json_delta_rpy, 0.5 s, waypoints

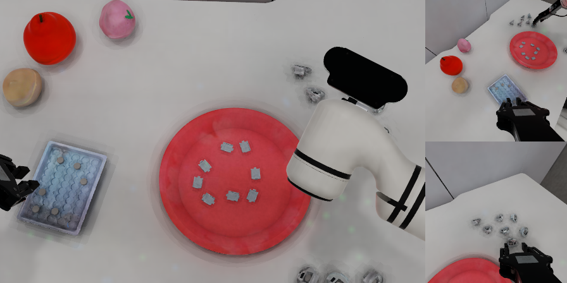R 405 -160 49, 41 -29 -87, -51 -86 5, 40. L 306 296 119, 24 -29 -93, -77 -64 0, 19. Camera 109 38 780, 36 1 -93, 2 -100 0

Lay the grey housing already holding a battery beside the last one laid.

{"right": {"position": {"x": 12.2, "y": -8.5, "z": -25.0}, "rotation": {"roll": 0.0, "pitch": 0.1, "yaw": 0.1}}, "left": {"position": {"x": 0.0, "y": 0.1, "z": 0.0}, "grip": 0.32}}
